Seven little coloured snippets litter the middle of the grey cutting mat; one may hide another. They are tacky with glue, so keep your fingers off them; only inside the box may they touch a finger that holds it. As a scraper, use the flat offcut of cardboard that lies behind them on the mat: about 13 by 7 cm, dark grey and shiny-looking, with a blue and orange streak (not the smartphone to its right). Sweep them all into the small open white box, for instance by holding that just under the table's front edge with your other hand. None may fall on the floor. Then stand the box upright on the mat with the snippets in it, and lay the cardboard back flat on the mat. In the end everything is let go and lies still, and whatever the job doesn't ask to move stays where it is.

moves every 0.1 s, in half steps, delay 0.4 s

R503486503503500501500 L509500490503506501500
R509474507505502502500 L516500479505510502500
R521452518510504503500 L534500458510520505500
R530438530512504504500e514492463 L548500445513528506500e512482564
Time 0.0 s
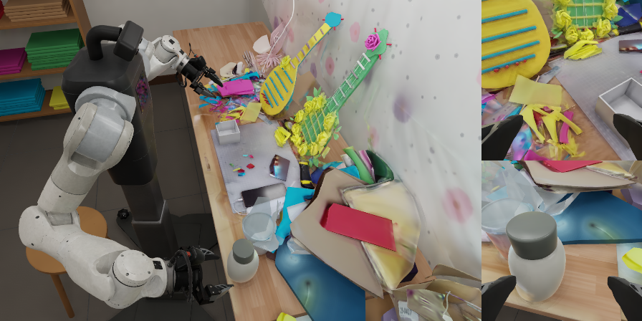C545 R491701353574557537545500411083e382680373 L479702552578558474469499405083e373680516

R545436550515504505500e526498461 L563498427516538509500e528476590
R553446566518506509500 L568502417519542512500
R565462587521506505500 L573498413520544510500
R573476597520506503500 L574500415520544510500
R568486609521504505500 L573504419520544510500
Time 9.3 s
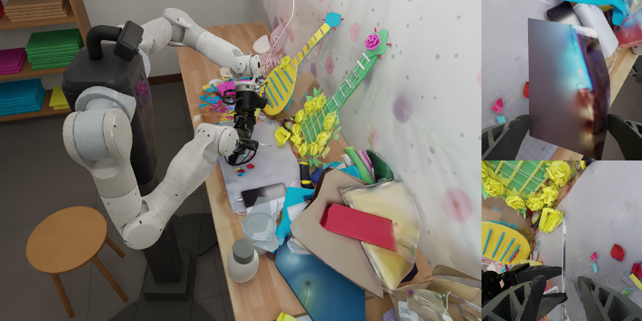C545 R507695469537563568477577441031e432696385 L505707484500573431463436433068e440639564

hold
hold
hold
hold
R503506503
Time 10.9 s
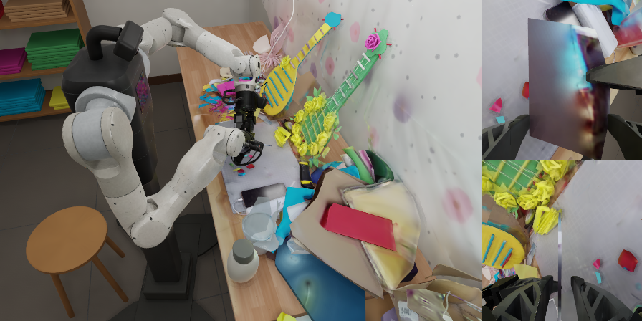C545 R511704477536564568476576440019e437695385 L505707484500572431463436433068e440639564

hold
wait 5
L498500501500500500514
L498500501500500500514
L500500500500500500510
hold
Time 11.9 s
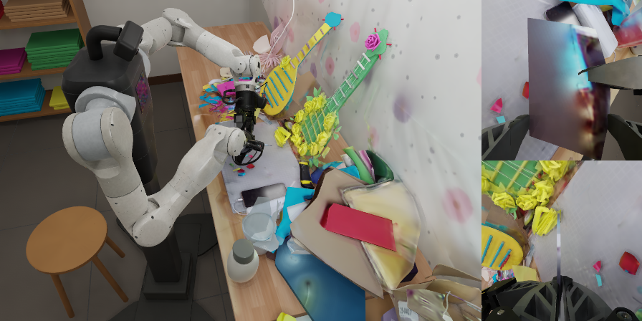C545 R512705478536565567476576440002e437695386 L505707484500572431463436433068e440639564

hold
hold
hold
L499496504500498500476
L500492506500498500476
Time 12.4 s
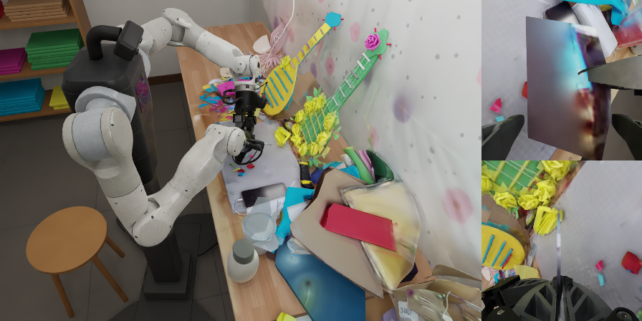C545 R512704478536564567476576440002e437695386 L505706484500572431462436433080e439638564

L495488521501504496510
L490482533500508489514
R501504496 L479490548500514477510
R499500498498498501499 L466498553499522466500
R496506495487490500499 L446516557498528458460
R495508491481484500499 L440528557499534449460
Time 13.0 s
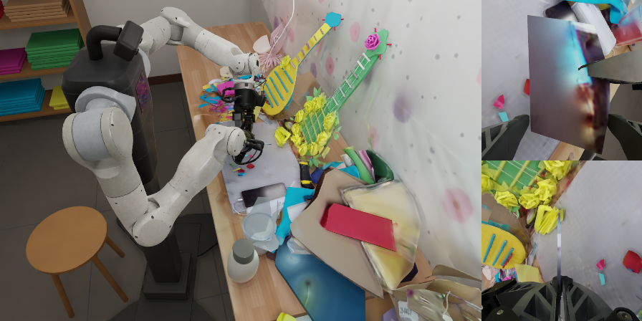C545 R512704478536564568476577440002e437695386 L504705487500572431460436434075e436637565

R493514487470476500499e568476482 L431536558499536449469
R492518484462470501499e586464480 L433536556499536449488
R495518480457466498499 L435538555498534452500
R495518480457464498499 L438536554499534454500
R493518481458464500499e611420473 L452534549500526464500
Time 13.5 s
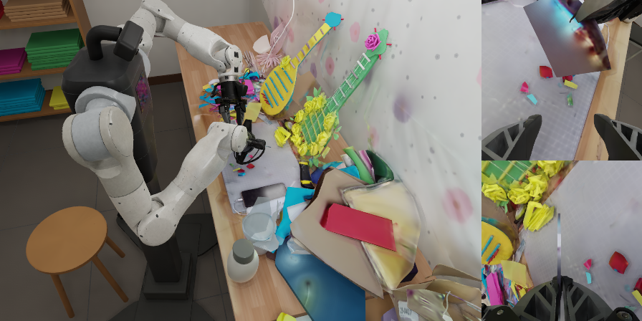C545 R511706476530572563480569431002e443693386 L494708502511569429425459449044e419630569

R494520477456464501499e625388464 L465532538499518473500
R502522470453466498499 L482524521500508483500
R499520473453464498499 L489518512500502494500
R497520473453464498499e582382528 L499506503
R499520473454464497499 L501504502
